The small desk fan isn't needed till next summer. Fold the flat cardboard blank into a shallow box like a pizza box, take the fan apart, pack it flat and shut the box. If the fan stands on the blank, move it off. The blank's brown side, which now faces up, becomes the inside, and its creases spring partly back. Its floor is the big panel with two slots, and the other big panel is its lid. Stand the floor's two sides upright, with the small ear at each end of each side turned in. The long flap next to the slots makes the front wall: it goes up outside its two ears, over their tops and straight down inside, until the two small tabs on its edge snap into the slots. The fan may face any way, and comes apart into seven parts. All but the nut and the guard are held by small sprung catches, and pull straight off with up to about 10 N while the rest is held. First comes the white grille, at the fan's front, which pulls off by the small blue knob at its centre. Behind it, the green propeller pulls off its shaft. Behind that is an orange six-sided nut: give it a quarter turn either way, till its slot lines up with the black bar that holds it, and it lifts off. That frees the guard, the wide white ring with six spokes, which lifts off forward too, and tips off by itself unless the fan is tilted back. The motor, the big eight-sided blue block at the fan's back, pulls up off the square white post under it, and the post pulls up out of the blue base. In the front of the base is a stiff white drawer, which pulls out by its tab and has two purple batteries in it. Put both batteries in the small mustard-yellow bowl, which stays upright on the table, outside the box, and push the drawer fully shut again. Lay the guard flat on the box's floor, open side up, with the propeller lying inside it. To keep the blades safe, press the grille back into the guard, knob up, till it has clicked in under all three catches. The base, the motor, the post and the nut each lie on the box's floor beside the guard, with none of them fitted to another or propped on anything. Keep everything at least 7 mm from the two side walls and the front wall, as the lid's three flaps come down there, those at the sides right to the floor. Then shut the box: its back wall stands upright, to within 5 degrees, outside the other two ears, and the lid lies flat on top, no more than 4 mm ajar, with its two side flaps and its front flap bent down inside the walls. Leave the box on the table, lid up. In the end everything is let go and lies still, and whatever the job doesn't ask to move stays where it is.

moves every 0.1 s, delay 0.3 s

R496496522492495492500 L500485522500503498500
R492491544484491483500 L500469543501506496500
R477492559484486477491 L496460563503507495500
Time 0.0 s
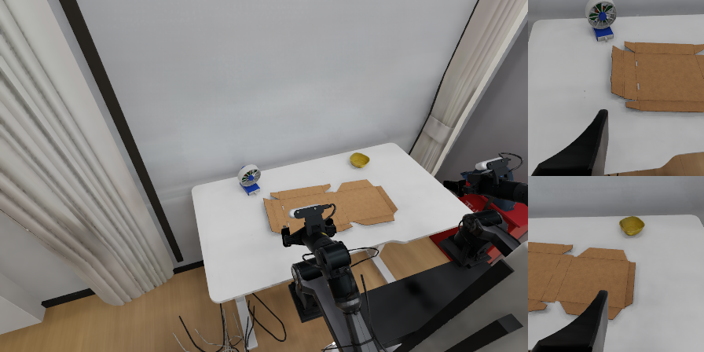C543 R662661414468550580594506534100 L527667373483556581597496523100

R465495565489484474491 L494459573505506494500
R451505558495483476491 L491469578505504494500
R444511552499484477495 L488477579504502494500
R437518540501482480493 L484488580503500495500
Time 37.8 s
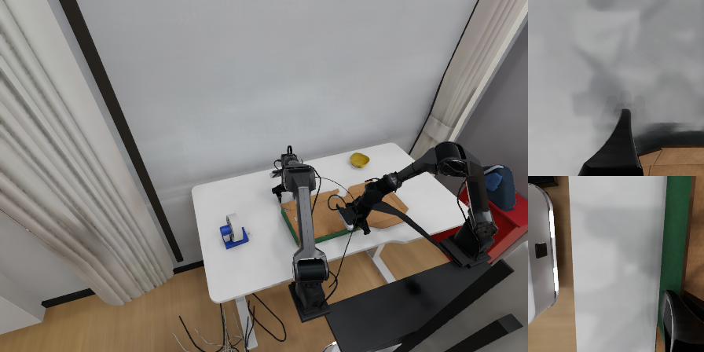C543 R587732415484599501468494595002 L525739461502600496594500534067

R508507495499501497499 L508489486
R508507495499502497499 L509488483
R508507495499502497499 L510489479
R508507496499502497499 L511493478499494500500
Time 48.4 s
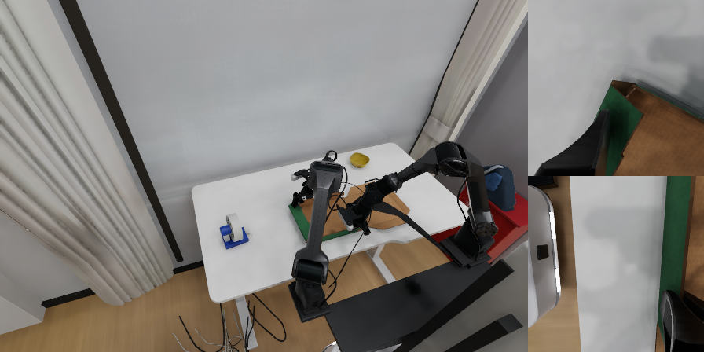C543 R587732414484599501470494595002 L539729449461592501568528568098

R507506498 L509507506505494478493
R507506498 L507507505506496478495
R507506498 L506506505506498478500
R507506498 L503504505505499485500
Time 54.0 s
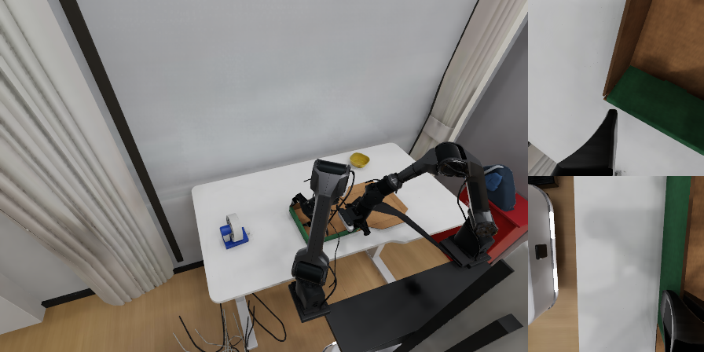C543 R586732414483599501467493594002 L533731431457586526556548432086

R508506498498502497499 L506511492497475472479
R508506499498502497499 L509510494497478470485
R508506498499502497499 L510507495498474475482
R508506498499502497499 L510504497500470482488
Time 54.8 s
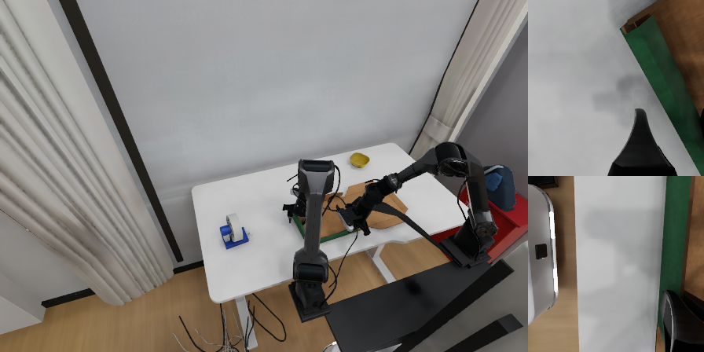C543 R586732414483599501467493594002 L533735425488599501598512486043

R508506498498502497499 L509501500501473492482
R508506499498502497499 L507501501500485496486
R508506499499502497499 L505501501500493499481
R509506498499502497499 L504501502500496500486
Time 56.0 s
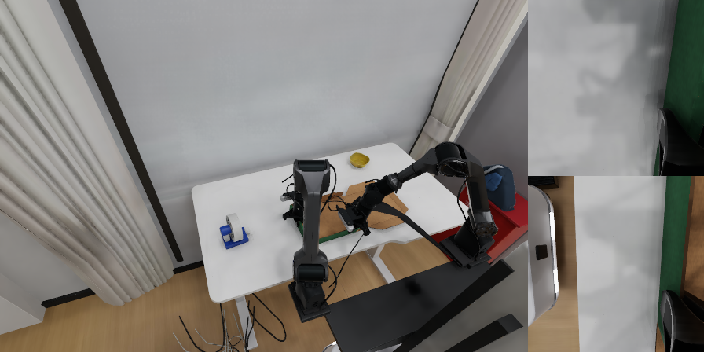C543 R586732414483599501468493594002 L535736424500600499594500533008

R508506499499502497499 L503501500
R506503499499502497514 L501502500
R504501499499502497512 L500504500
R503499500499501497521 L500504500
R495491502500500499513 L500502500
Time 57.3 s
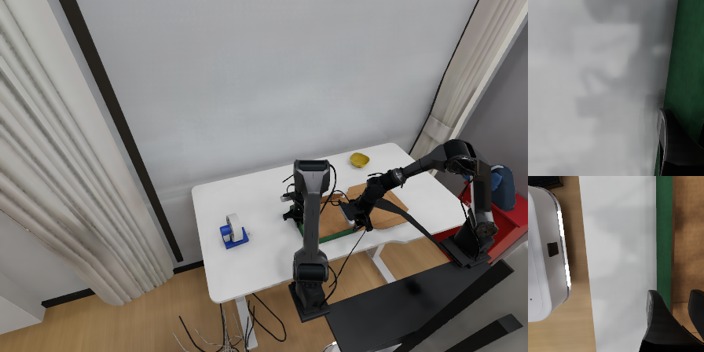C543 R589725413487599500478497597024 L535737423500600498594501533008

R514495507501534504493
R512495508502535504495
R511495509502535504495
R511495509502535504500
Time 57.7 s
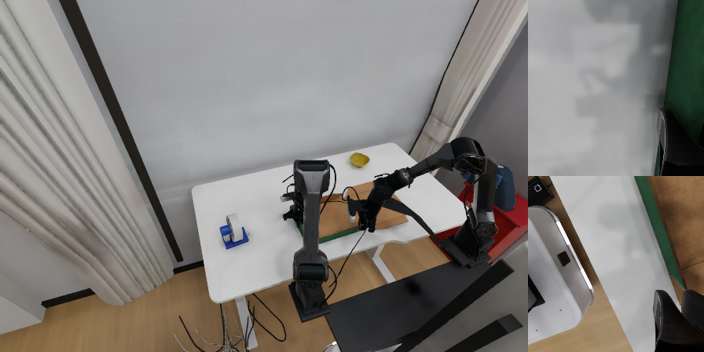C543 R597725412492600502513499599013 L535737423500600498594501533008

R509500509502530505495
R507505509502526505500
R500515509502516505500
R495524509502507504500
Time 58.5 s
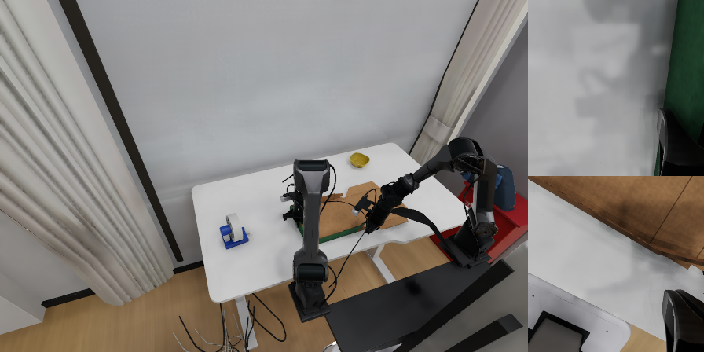C543 R606734414494600507566498575000 L535737423500600498594501533008

R480492527502499503500
R480493526
R480493524 L500499500501500500514
R478492524 L500498500501500500510
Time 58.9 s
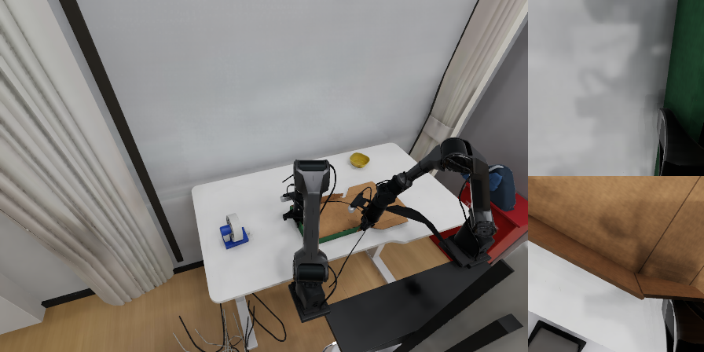C543 R603736420492599508566499575000 L535737423500600498594501533008

R486480519 L500497500500500500523
R494469514 L500496498499501501517
R498463513 L499476497498501501508
R496459515 L499457497
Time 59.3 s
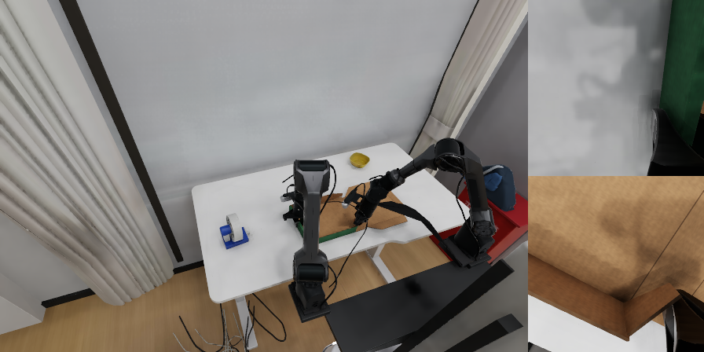C543 R598736426492599508565499576000 L535738424500600500594500534022

R485463527 L494445496498503501500
R475467538 L489442497499506501500
R479476531 L472450494499518501507
R489485518 L457457492499529502507
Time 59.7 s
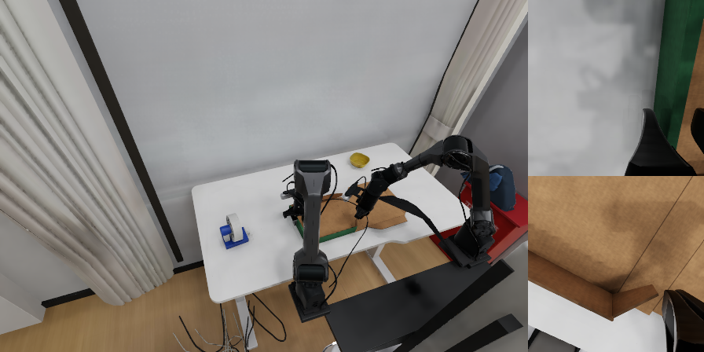C543 R598728429493599508565499576000 L535731424500600500594500534034

R496491508 L446463490499537502509
R496492506 L443465489499540502506
R495491506 L442465489499541502509
R495490506 L442465489499541502507
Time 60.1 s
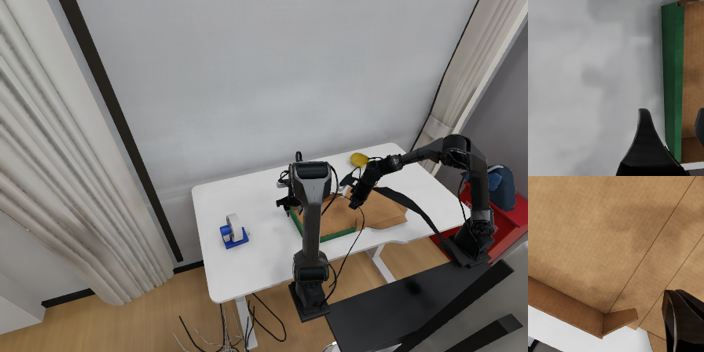C543 R594723437492599508566499576000 L526717423500600500599500515042

R496492505 L442466488499541502509
R497493504 L442467487499542502506
R498495502 L441473483499540502505
R499496501 L439478479499539502500
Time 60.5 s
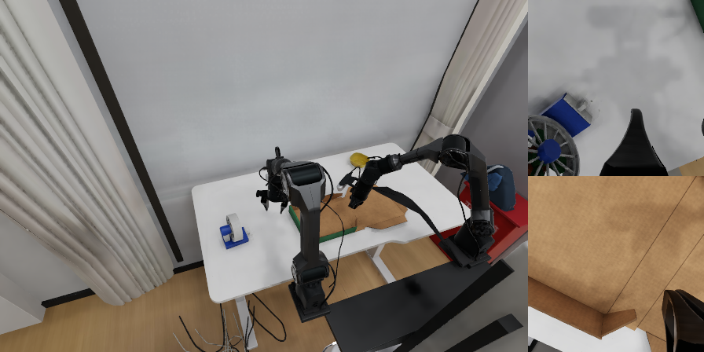C543 R593723437492599508565499576000 L506708421499600501596501471053

R499498500 L436487474499537502500
L435494471498535501500
L434502468497534501500
L434505466497534500500
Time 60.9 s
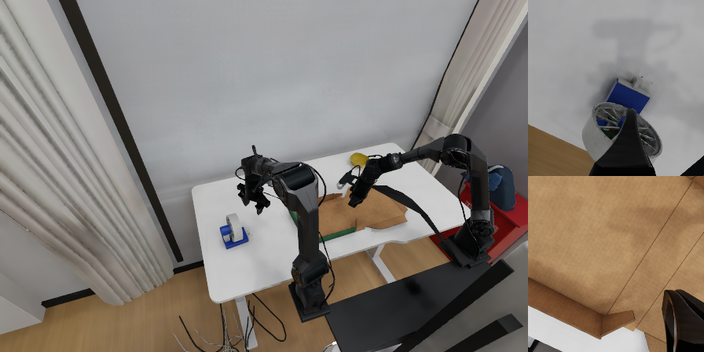C543 R593721438491599509565499576000 L485702416498600502575503434059

L457502476498524499500
L481498487498513499500
L499496495498505498500
L504495498499502498500
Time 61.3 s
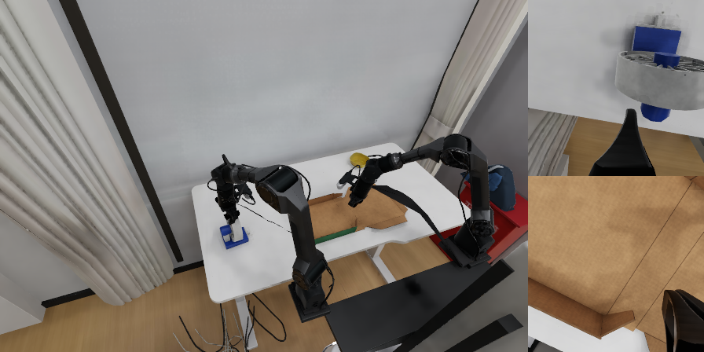C543 R593721438491599509565499576000 L462704407497600503547504412059

L504495498
L504495497
L502496497
L501496498
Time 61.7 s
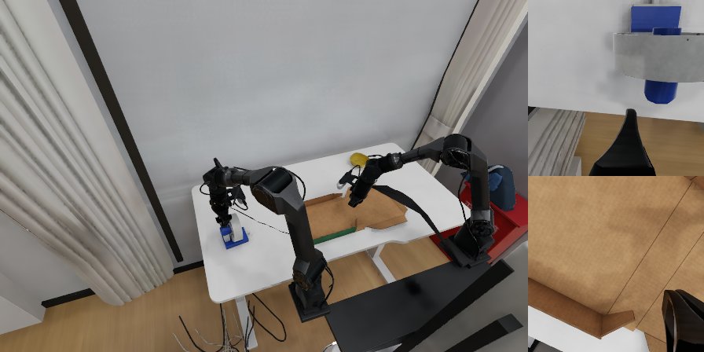C543 R593721438491599509565499576000 L459704405497600503541504409059

L500497499
L500498500
L499498500
hold
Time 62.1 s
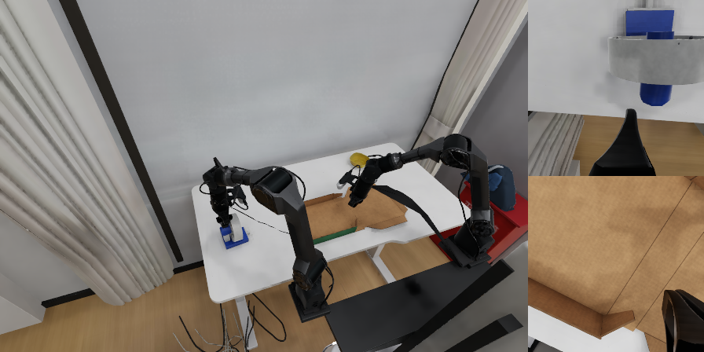C543 R593721438491599509565499576000 L460704405499600502540502409059

hold
hold
hold
hold
hold
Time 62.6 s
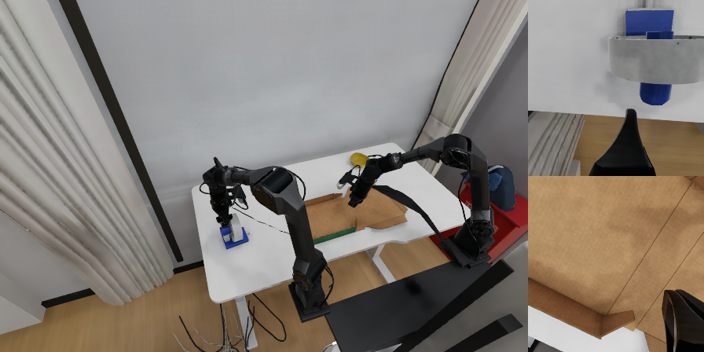C543 R593721438491599509565499576000 L460703405499600502540502408059

R495502520 L501515501498499499500
R490503539 L502530501496498498500
R487506554 L502540500496498498495
R489508557 L502544499496498498495
R489509557 L502542498497498499500
R489509556 L502539498
R491514546 L502528498
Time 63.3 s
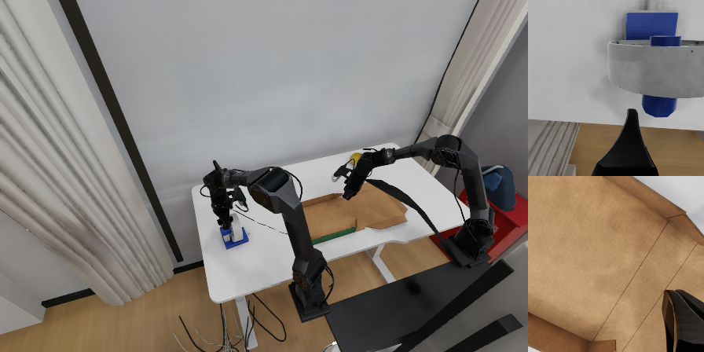C543 R588721451489599510566499575000 L460710405501600500542500409057

R494520536 L502519498
R499529518 L502512497
R502536506 L502509497
R505528492 L502509497498500499482
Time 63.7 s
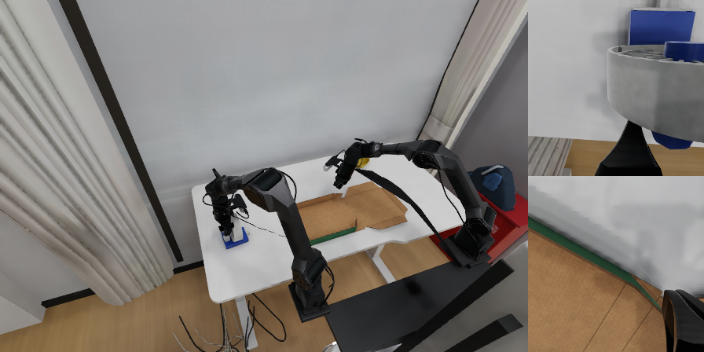C543 R583724469490599510566499575000 L460719405501600500543499410055

R505516485 L503509496498500499483
R506508479 L503509496498500499475
R504502478 L502507498499500500482
R500500477 L502505498499500500487
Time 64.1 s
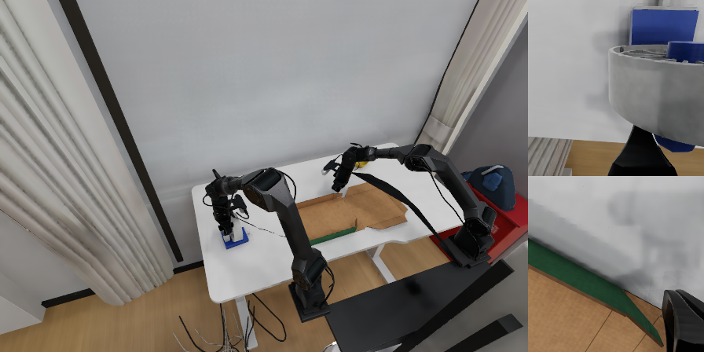C543 R585733470493599507566499576000 L460720405501600500543499410042

R499500477 L502505498499500499487
R498501477 L502505498499500499488
R497501478 L502504499
R500491487 L502505498
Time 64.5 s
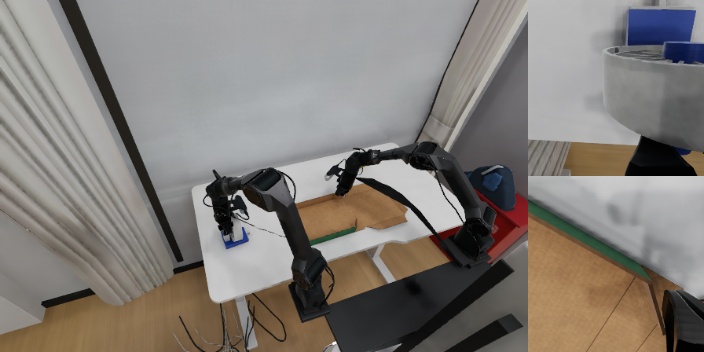C543 R587734462492599507566500575000 L461720405501600499542498409034

R503481495 L502505498
R506473502 L502505499
R509470503 L502505498
R509481501 L502504498
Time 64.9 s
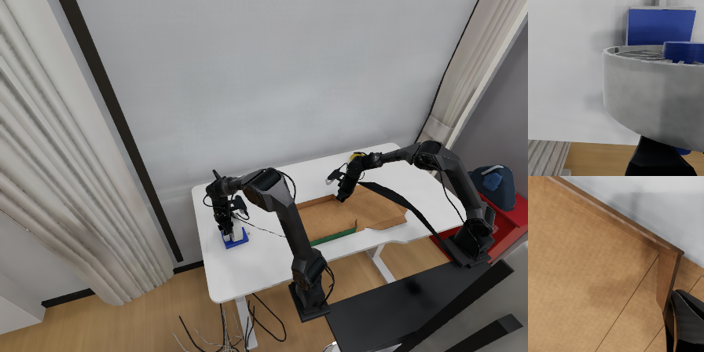C543 R586732456491599507566500575000 L461720405501600499542498409034

R509493500 L502504499
R508501500 L502504499
R507503500 L502504498
R506502501 L502504498
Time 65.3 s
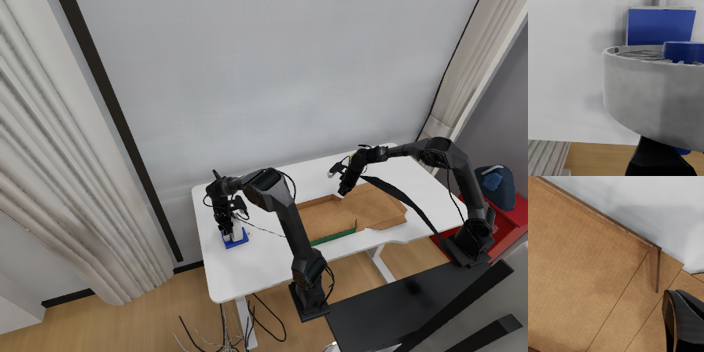C543 R586723457489599509566501575000 L461720405501600499542498409034

R506502501 L502504499
R505501501 L502504499
R503501501 L502504498
L502504499
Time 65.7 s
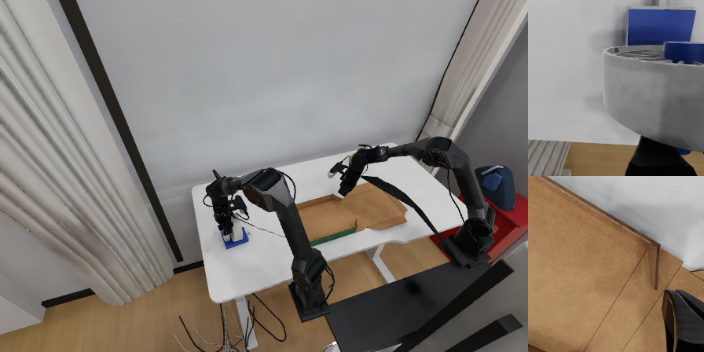C543 R587724456490599508566500575000 L461720405501600499542498409034

L502504499
L502504499
L502504499
R510487494 L501490499
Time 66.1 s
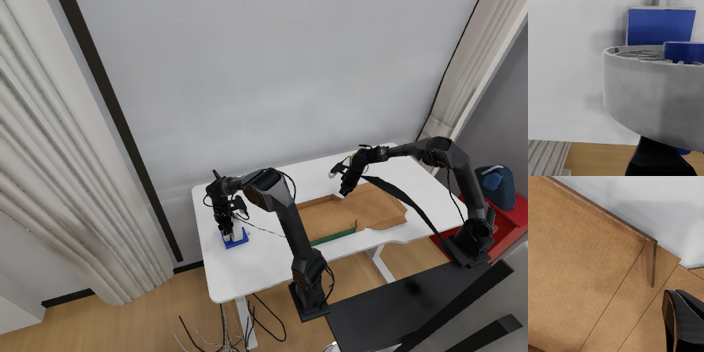C543 R588724457491599508566500576000 L461720405501600499542498409034

R520473487 L501476500500500500490
R526464481498501502514 L503466503501498507490
R527462477496503503506 L504456507503496513490
R526464471488510508509 L514453516509494523490
R523466465481517513506 L523455522515493529490
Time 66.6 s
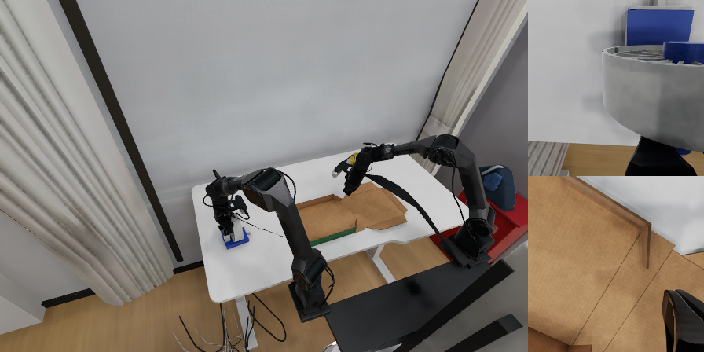C543 R592719454491599508565500576002 L461719404502600498543497410034

R518464461478520517516 L538461530523496527490
R513463459477521519512 L548464536528500522490
R507460460478521522517 L556469538531505514490
R503458462479520523512 L560472538532507507490
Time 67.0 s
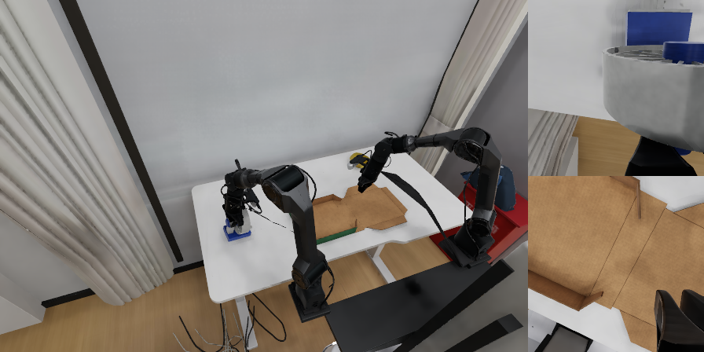C543 R602706446483599498573514567015 L469708407480598503546512412034

R500455465480520525517 L563475537531509500490
R498454468481519526512 L566477536530511495490
R496468479488513518505 L568479534528512490490
R495483490493507510500 L571481532526512486490
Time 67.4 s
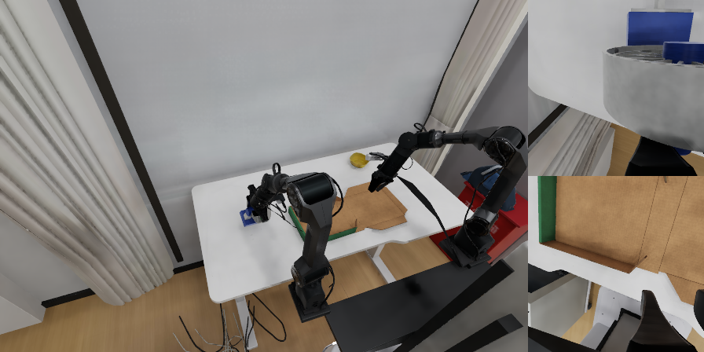C543 R607692433459590483579544542038 L489703416468590530538541417034

R495494497497503504500 L573482530522512482490
R497498499498501502500 L575483528519512479490
R497498499 L576484525515513476490
R497498499 L574486522512511474490
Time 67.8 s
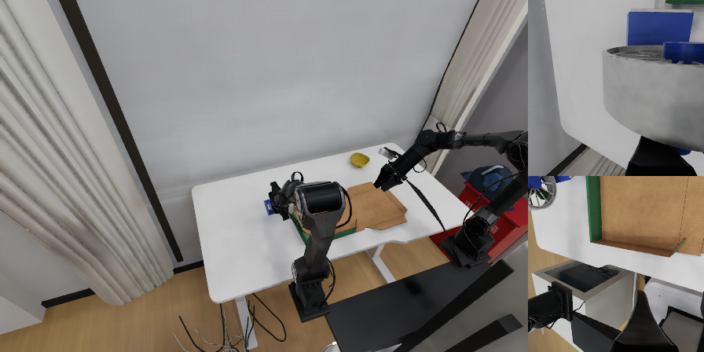C543 R607683427442579480575562525046 L511702424483583553533556424034

R497499499 L553487516507508479490
R498500499 L556490511503510478490
L564492510500511475490
L576493508497513471490
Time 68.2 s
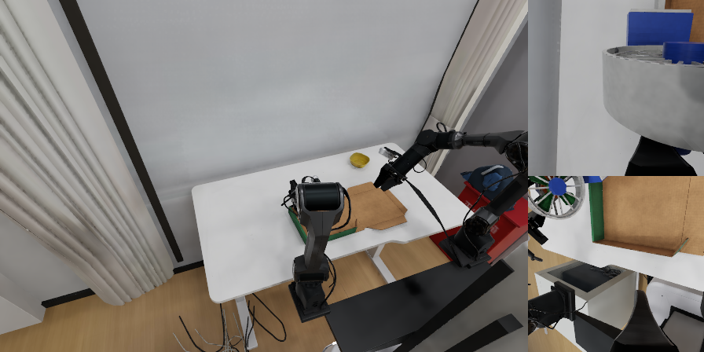C543 R606682427441578480574563524046 L534702429508577563537557426034

L582492506494513469490
L581492499489513470490
L579494494485514471490
L575495486480514473490
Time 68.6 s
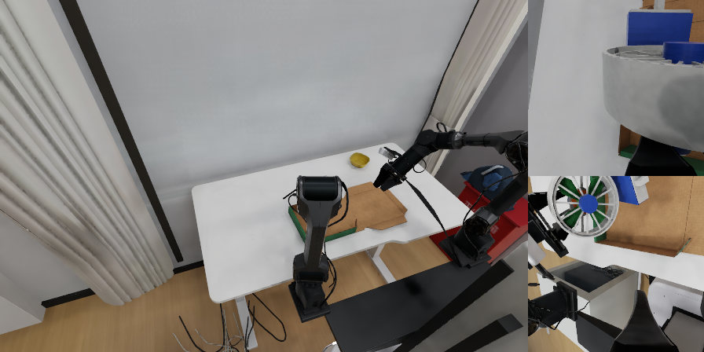C543 R606682427440577480574563523046 L554705429534576556540542419034

L572496480477514475490
L549492487485510482490
L527488496494505489490
L511485505501502494490
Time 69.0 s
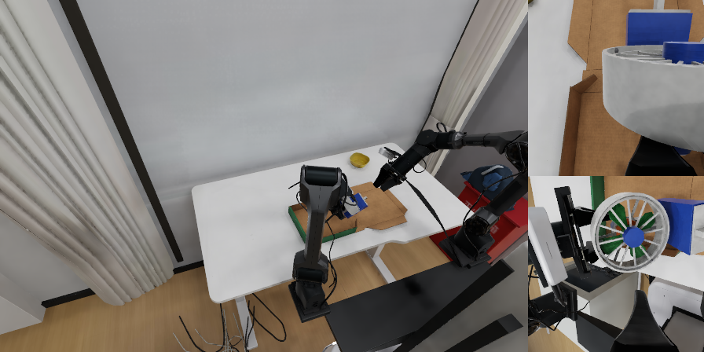C543 R606682427440577480574563523046 L578709424562572533536511407034

L507484509503500496490
L506484509504500496490
L506484508504500496490
L506486506503501496490
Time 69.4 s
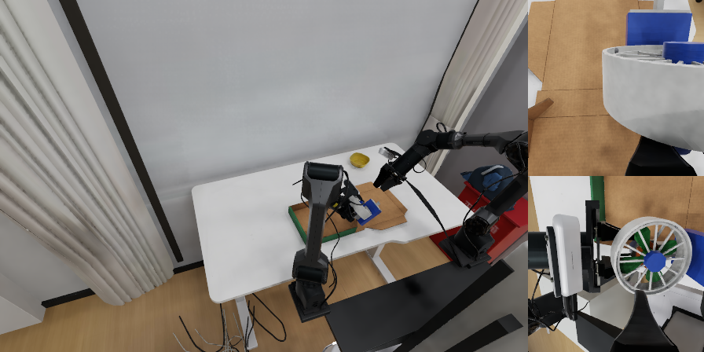C543 R606682427440577479574563523046 L586711420569569520531496405034

L504489505502500497490
L503492504
L501495502
L500498501
